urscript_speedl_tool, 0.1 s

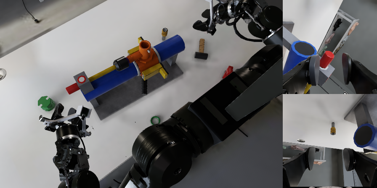R 237 640 578, -58 70 42, -57 2 -82, 64. L -245 614 193, -36 41 84, -62 -77 12, 38. Camera 852, 0 93 37, 100 0 0

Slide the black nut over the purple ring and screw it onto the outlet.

speedl(in_tool([-0.164, 0.220, 0.016, -0.58, 0.05, -0.57]), a=5) # right
rq_move(57) # right
speedl(in_tool([0.084, 0.021, -0.050, 0.00, 0.45, -1.04]), a=5) # left
rq_move(136) # left
